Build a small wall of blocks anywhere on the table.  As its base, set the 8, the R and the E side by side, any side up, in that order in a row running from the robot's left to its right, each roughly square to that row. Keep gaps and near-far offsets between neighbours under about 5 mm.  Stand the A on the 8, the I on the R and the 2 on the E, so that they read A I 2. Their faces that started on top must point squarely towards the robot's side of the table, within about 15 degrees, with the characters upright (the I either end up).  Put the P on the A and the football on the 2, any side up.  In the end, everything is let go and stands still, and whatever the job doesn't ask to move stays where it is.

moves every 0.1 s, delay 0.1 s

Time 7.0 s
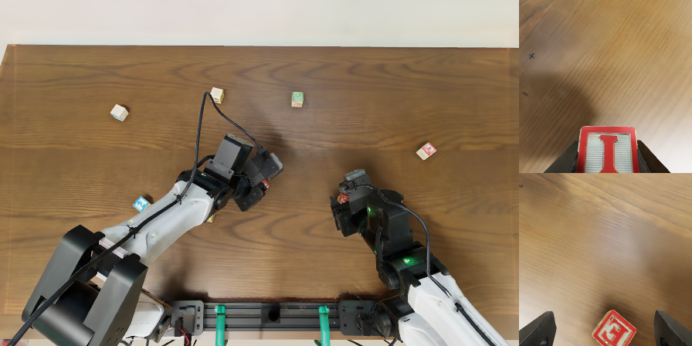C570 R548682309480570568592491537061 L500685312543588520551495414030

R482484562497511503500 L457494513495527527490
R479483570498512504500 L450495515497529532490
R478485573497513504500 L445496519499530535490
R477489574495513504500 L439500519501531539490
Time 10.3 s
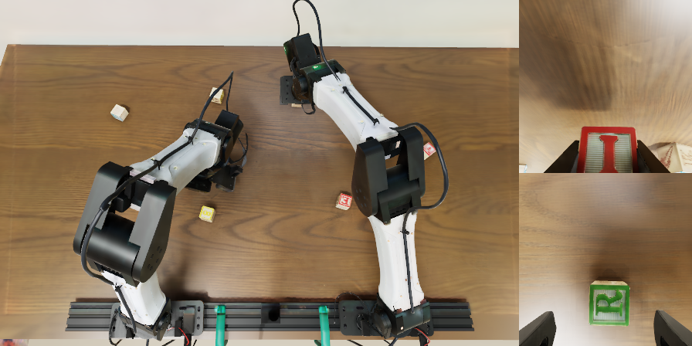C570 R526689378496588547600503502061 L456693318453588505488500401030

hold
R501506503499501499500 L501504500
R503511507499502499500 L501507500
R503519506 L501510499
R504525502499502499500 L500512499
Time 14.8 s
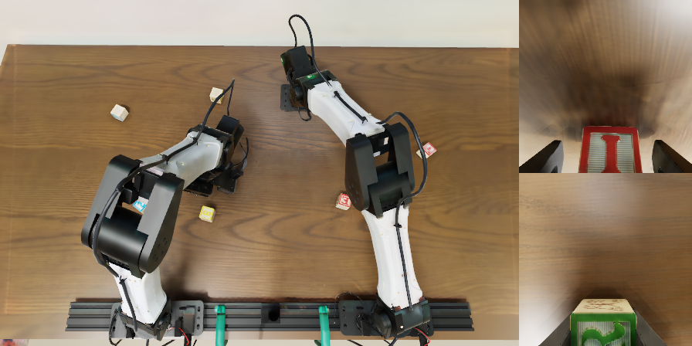C570 R527700379499589546600501500030 L456699318453588505488500401054

R493459514508499504490 L506469515507500498500
R491460503506493503490 L505457512507500498500
R491468487503487501490 L502449508506500498500
R485469471502474500490 L503454491503502494500
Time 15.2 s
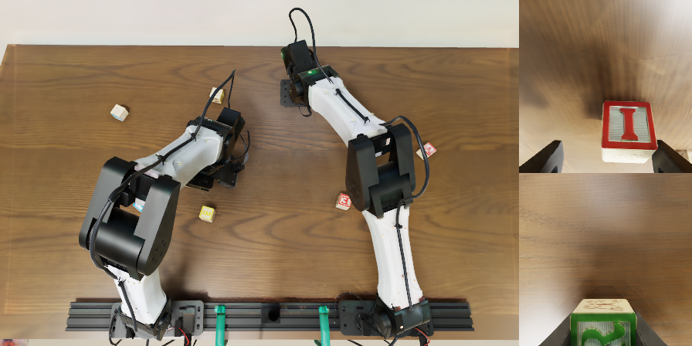C570 R527694380498588547600501503030 L457691320454588507488501401054

R477471461501464501490 L506464477500504490500
R470474454501455501490 L517472458496508479507
R466478451501450501490 L525480442492511471507
R463483448501448502490 L529491440490512468500
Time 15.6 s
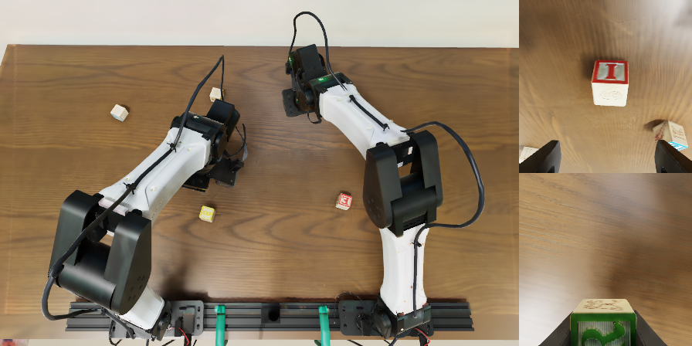C570 R524688367484589543593499536030 L461680312469595510484505401060

R461486446501446502490 L531500444489513469500
R458489444502445503490 L524519456489510477500
R456489442502444503490 L517532467491507484500
R457493439501444503490 L510531479494505490500
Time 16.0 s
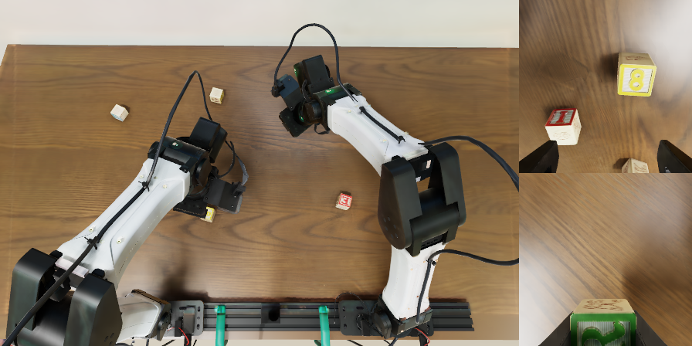C570 R517686352467590529566500575030 L469682300494600504476503403060

R458496439501445504490 L504524483495503495500
R462504442501448505490 L501515487496502497500
R465509445500452505490 L499511488496501499500
R471512454500460505490 L499508489496501499500
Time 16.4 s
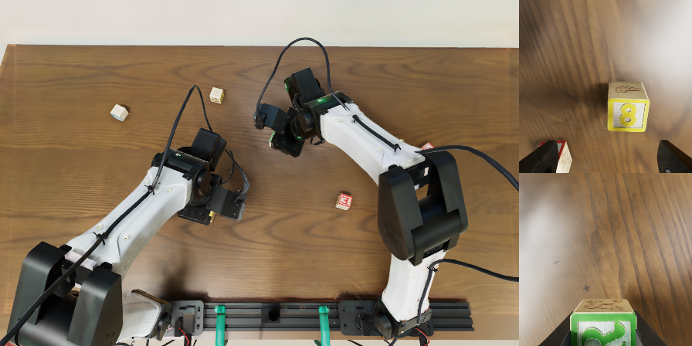C570 R508688336459591508523502597030 L470686298498600503474502403060

R475515463500468506490 L498507490497501499500
R482519472498478505490 L498507491497501499500
R487523478497486505490 L498507491
R489520482496492504490 L498505493
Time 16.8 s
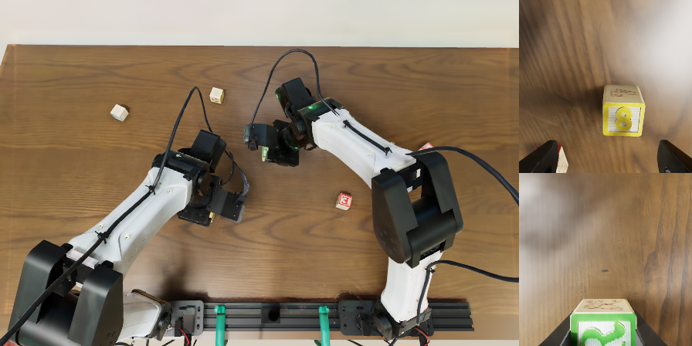C570 R504690331456590501500498600030 L470688297499600501473500404060

R491517482495494504490 L499502496
R491512484495495504490
R490511484495495504490
R490511485495496503490
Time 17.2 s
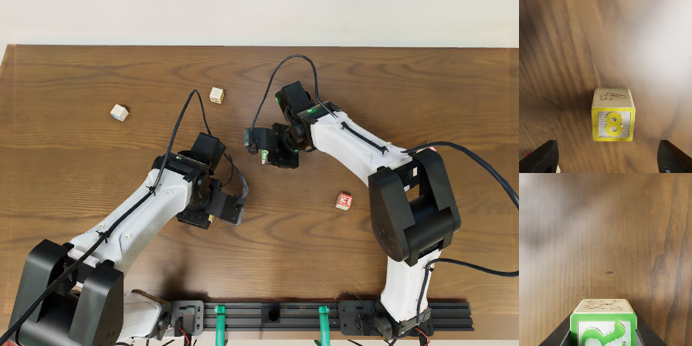C570 R505692330456590500498498600030 L470688296499600499473499404060

R490511484494496503490
R492509487495497503490
R495505491497498502490
R498501496
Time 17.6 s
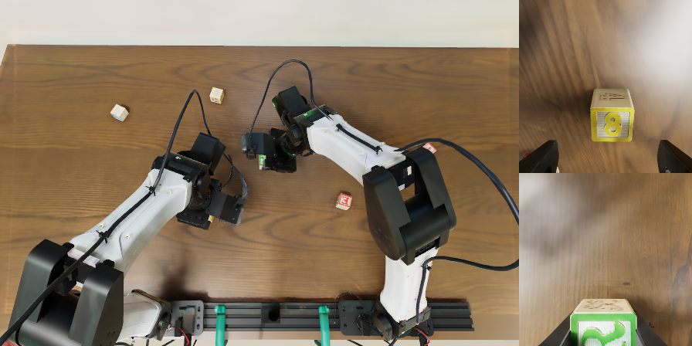C570 R503695326454589495495503600030 L470688296499600499473499404060

hold
hold
hold
hold
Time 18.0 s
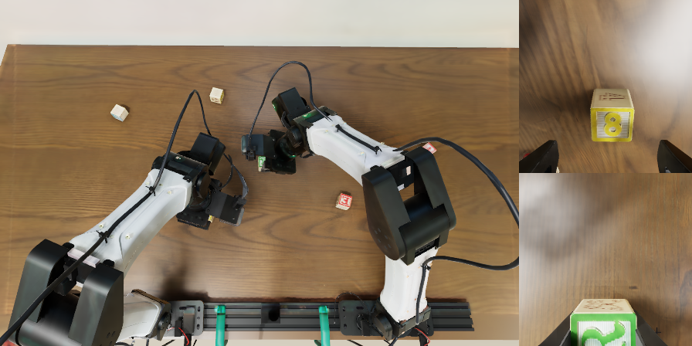C570 R502695326454588494495503600030 L470688296499600499473499404060

R500503501 L499506500
R501506502 L498512499500500501500
R501510501 L498518497
R502513499 L498522497
R502514499 L497523496497500502500
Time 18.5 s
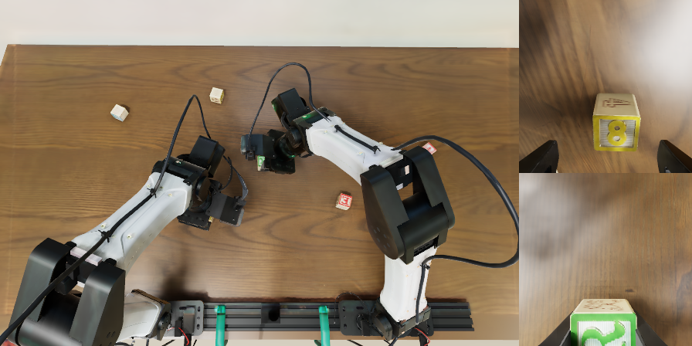C570 R502696327453588495494502600030 L470692297500600503473503404060

R502512499 L497523495496500502500
R502508499 L497517496497500502500
R502506499 L498513497497500502500
R502504500 L498509497498500502500
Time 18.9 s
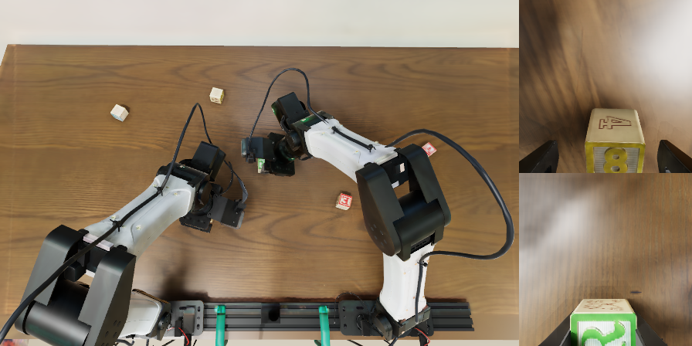C570 R502699326453588495494503600030 L470697296500600501473501404060

R502503500 L498508497
R502503500 L498507497498500502500
R502503500 L498505498
R502503500 L498505498
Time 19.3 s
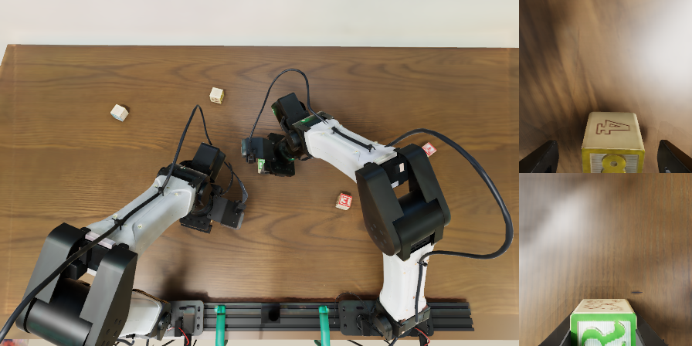C570 R502699326453588495494503600030 L470697296500600501473501404060

R501502500 L498505498498500502500
L498504498
L499503499
hold
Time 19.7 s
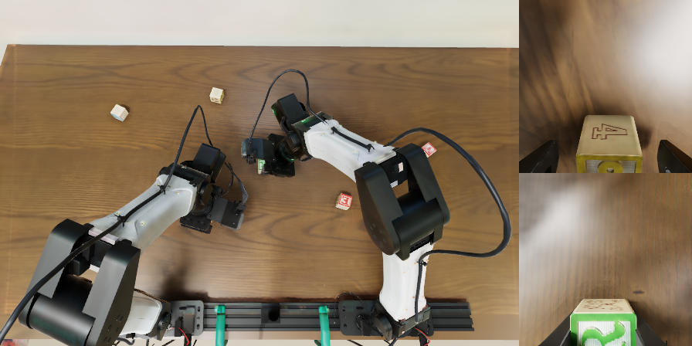C570 R502700326454588495494503600030 L469699295499600500473500404060

hold
hold
hold
hold
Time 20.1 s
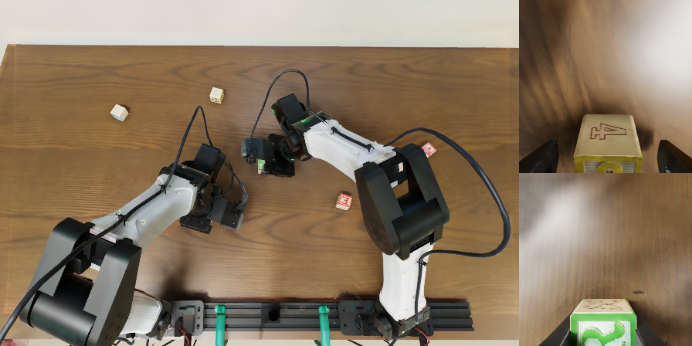C570 R502700326454588495494503600030 L469699295498600500473499404060

R501500501500500499526 L500500501500499500460
R501500501500500499526 L500500501500500500460
R501500501500500499515 L500499501500500500479
L501499501500500500490
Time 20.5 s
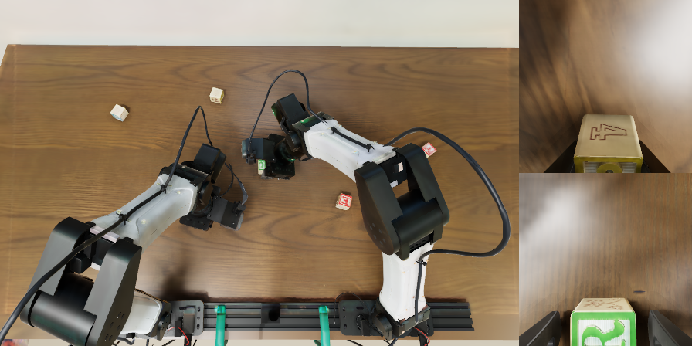C570 R502700326454589495494503600054 L469699295498600500473499404030

L501499501500500500490
L500499501500500500490
R499498502
R499498502
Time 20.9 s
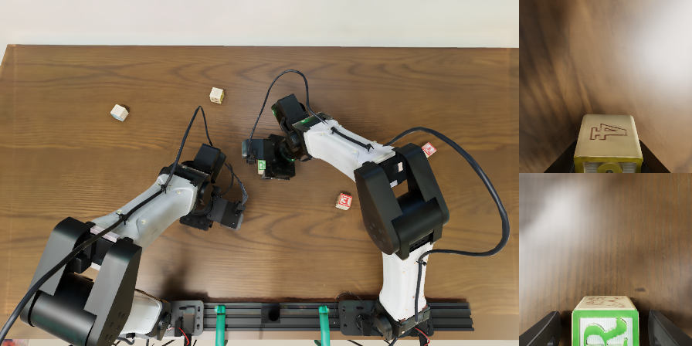C570 R503700326455589494495504600054 L469699295498600500473499404030

R499498502
R499498502
R499498502
R495478509504500502500
R492459515507500504500
R493446514508500504500 L501499502
R495439509507500504500 L501499502
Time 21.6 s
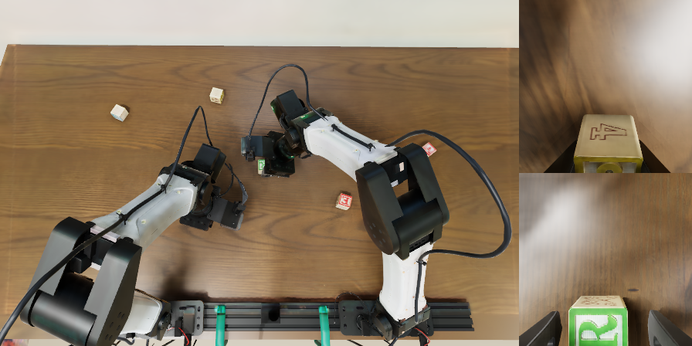C570 R502696327455589494494504600054 L469699295498600500473499404030

R514445496505503499500
R531454485504506494500
R555466475503511488506
R574477468502515482506
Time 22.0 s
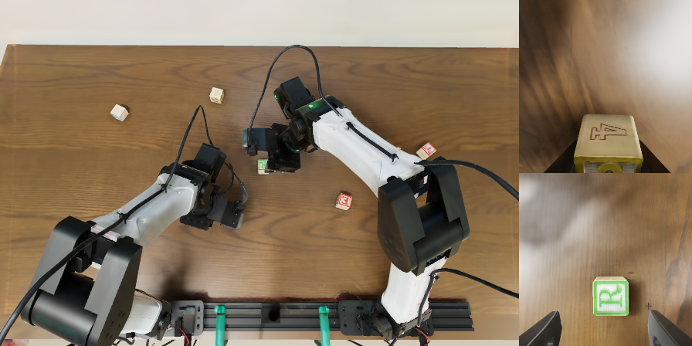C570 R508682322459591496496503600057 L469699296498600500473499404030

R586489467500518478500 L504484509504499498490
R589496467500519477500 L508470517507499497490
R586505468499518477500 L517464528505495497490
R584510467498518477500 L525463536503491498490
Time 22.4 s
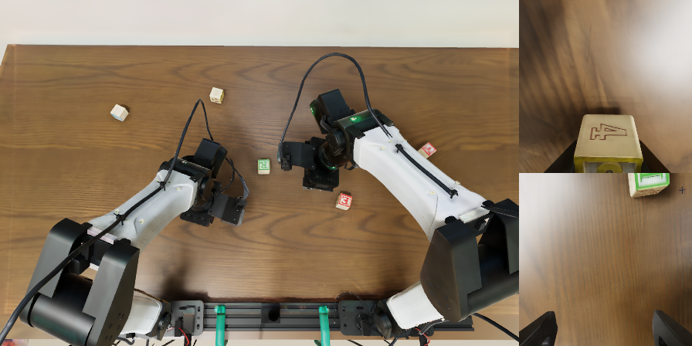C570 R535680311481598498513504599060 L471693300499600502474502403030

R568517473498515481500 L537473548501486498490
R554522478498512484500 L544485553499482499490
R533522485499508490500 L544496552498481499490
R519520492500505494500 L541502548499481499490
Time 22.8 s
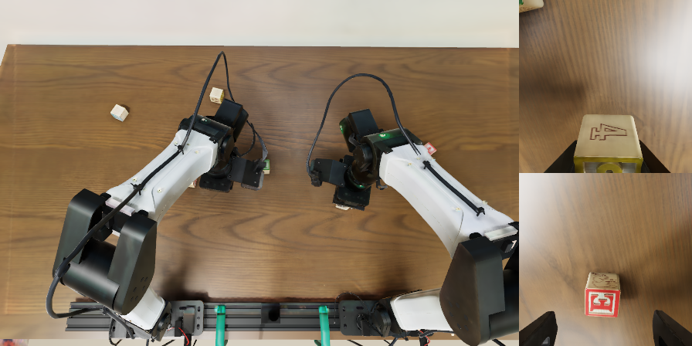C570 R552687304498600495525505597060 L484685319500600503487502401030

R511512495501504497500 L530511533499484500490
R508508494500503498500 L521517520499488500490
R507506493499503498500 L510520505498492501490
R507505494499503499500 L504520499498496501490
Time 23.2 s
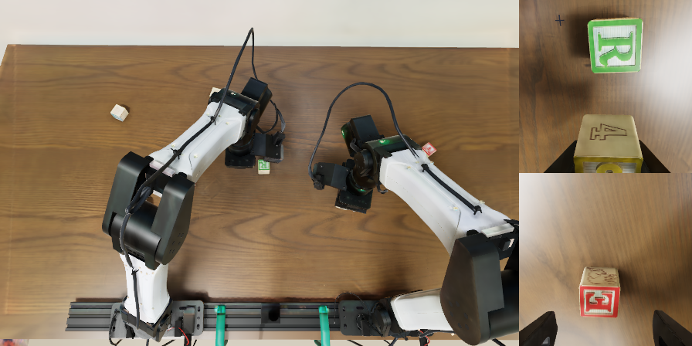C570 R553689304499600497525503597060 L491690328499600501500501400030

R506505494499503499500 L502513498
R506505494499503499500 L502508497
R505503495 L501506495
R503501498 L501506496
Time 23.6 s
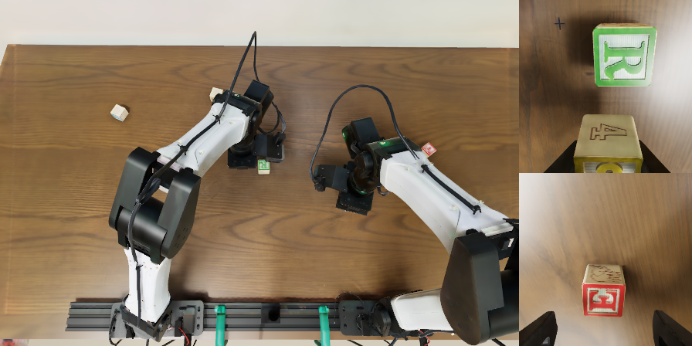C570 R554690303500600495526505596060 L492692329499600501501501400030

L501506495
L501506496
L500506496
L499505495
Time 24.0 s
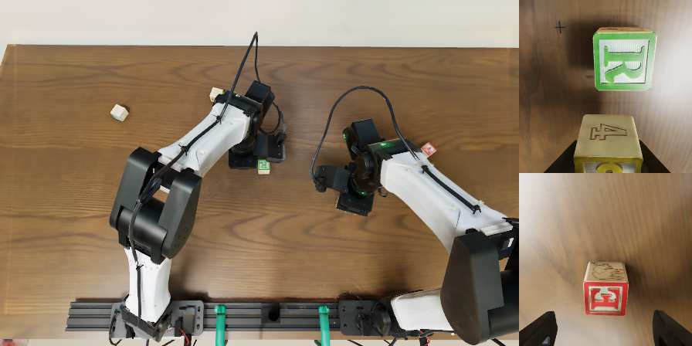C570 R555690303500600495528505596060 L492692329499600501501501400030

R500498500 L498504496
R500498500 L499503497
R500498500 L499502498
R500498501
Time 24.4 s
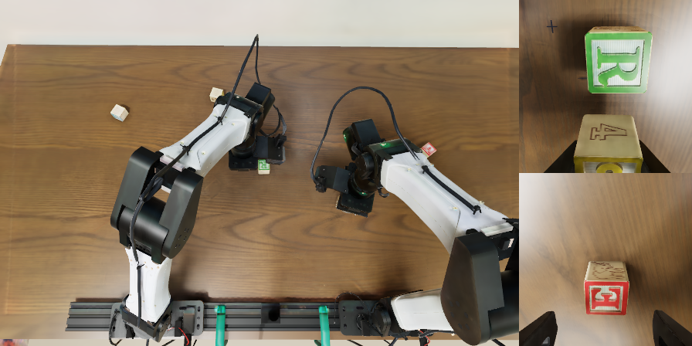C570 R555690303500600496528504596060 L492693328499600500502500400030

hold
hold
hold
R500506500 L503502500
R501511500500501500500 L505505500
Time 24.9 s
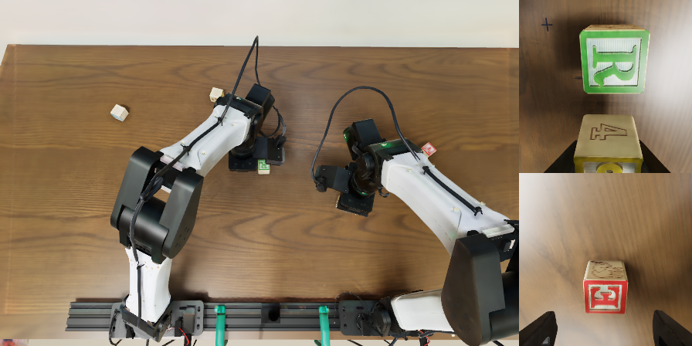C570 R555690303500600497528503596060 L492694328499600500502500400030

R502518499 L508508499
R502522497 L508510498
R501524496497501499500 L508509498
R501525494495501499500 L506508498
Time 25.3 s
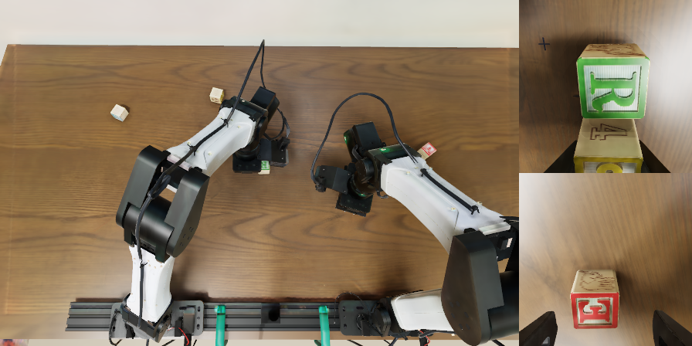C570 R555694304499600500529500596060 L495696327499600500501500400030

R501520494495501499500 L504506499
R501516494496500499500 L503505499
R501512495496500499500 L501503499
R501510495496500499500
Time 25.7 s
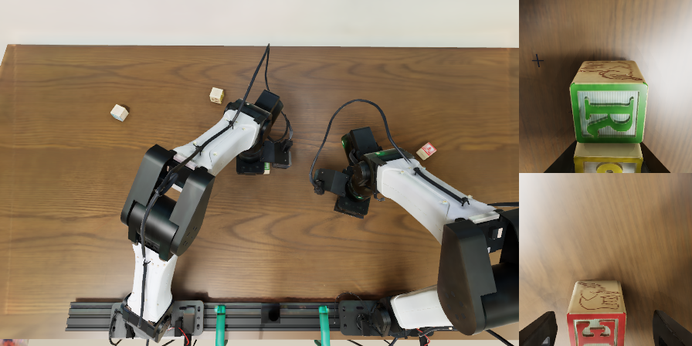C570 R555698304499600499529501596060 L496698327499600500501500400030

R501509496496500499500
R501508496497500499500
R501508496497500499500
R501508496497500499500
R500507497
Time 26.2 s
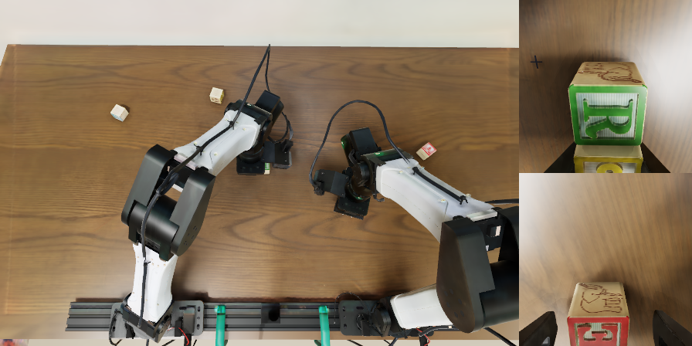C570 R555699303500600497529503596060 L496698327499600500502500400030

R500504498
hold
hold
hold
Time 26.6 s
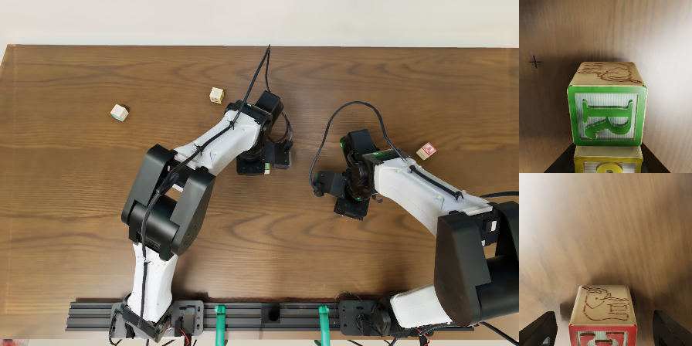C570 R555700303500600496529504596060 L496698327498600500502500400030

R499500500500500500460 L500500501499500500526
R499500500499500500460 L500500500499500500526
R499500500500500500480 L500499501500500500516
R500500500500500500490 L501497502
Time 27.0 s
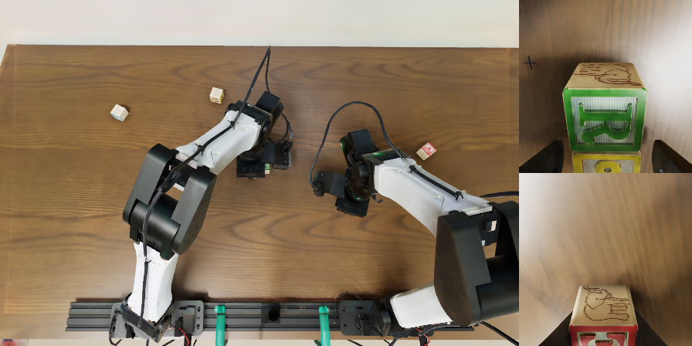C570 R555700303500600496529504596030 L496699327498600499502499400054

R500500500500500500490 L501497502
R500500500500500500490 L501497501
L501497502
L501497502
L501497502
L501497502
L501497502
L505480509504500498500
L508463515507500496500
L504452513507496496500
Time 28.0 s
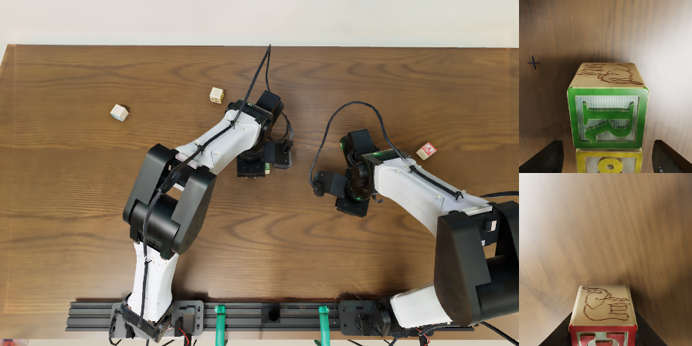C570 R555700303500600496530504595030 L497696328499600500502500400054

L498448506506493497500
L483458495503482500500
L471471487500473502500
R498486509503500501490 L461482484499463503507
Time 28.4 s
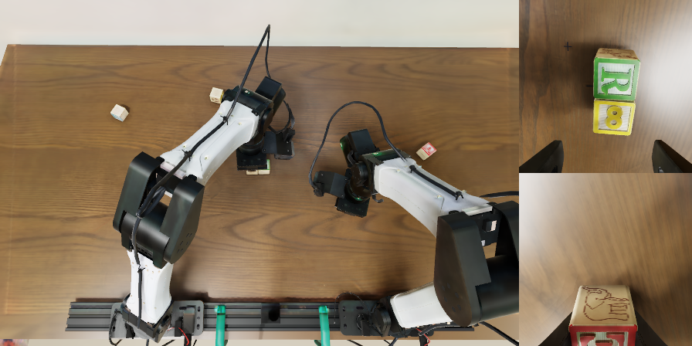C570 R555700303500600496530504595030 L495684327500600502513502401054

R495472517507499502490 L453489482497456504507
R482465524506496502490 L451492481497453504500
R470461531506493502490 L452492481497452504500
R451463540506489502490 L453493480496451504500
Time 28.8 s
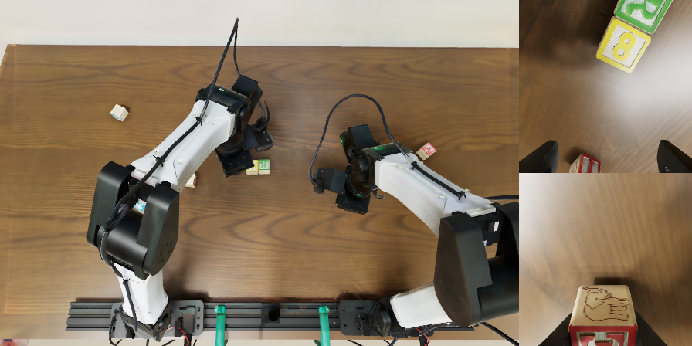C570 R553693306501600496527503596030 L481682323496600496554499416060

R438471543504486502490 L454493481496451504500
R432482542502484501490 L455495480496451503500
R431487541502484501490 L456496479496452502500
R438494536502485501490 L456496478495452502500
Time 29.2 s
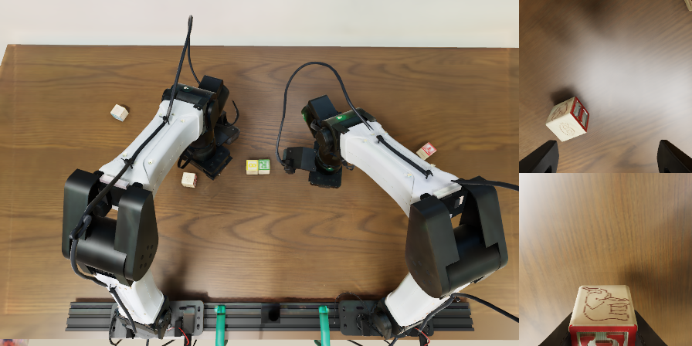C570 R532688319501600496510504599030 L466681319495599489588499452060

R445499531502487502490 L458497478495452501500
R462506521502490501490 L460498478495452499500
R473511514501492501490 L461498477494452498500
R485511506501494501490 L462498477494452497500
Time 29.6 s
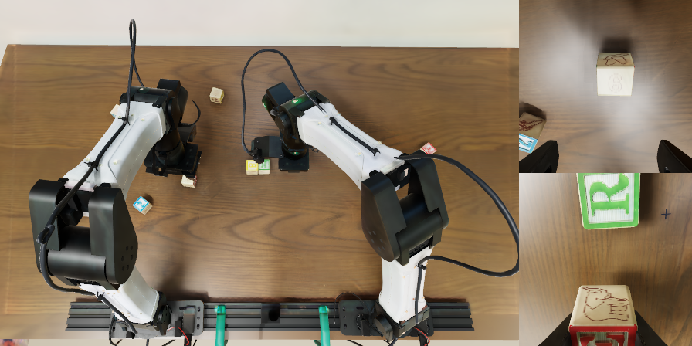C570 R519693325503600495500505600030 L450680314500599483600500500060

R490510504501495501490 L463500477494453497500
R493503503502496502490 L465502477494453496500
R495501500501496501490 L466503477494454495500
R496501498500496500490 L470507477493457495500
